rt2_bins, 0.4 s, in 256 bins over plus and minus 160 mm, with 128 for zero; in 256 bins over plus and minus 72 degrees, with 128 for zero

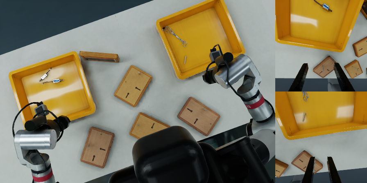R 255 -352 140, 2 -1 -100, -15 -99 0, 25. L 290 340 173, 11 -8 -99, 19 -98 10, 63. Camera 253 -4 1294, 5 -1 -100, -34 -94 -1

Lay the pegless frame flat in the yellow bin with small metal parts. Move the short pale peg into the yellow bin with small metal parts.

0 168 151 105 128 129 111 157 194 72 128 113 129 160 2
